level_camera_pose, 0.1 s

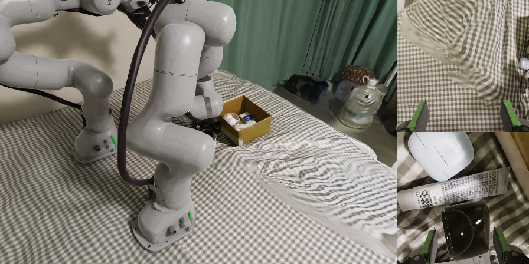R 42 810 969, 8 99 12, 99 -7 -9, 70. L -209 395 1184, 36 86 36, 65 4 -76, 87. Camera 808, 0 63 78, 100 1 0
R510703492508599512599493491070 L448599546536586536565504424087

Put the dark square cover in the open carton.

R511702492508599512599493491029
